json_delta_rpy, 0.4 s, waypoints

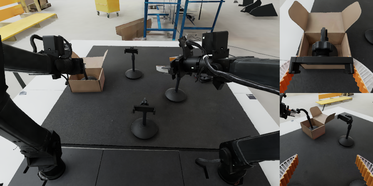R 321 -95 264, 60 73 -32, 77 -64 -1, 89. L 410 316 195, 86 6 -51, 6 -100 -1, 73. Camera -207 -4 561, 76 2 -65, 2 -100 0

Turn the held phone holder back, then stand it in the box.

{"right": {"grip": 1.00}, "left": {"position": {"x": 9.6, "y": 0.4, "z": -4.7}, "rotation": {"roll": -0.7, "pitch": 7.3, "yaw": 0.4}, "grip": 0.64}}
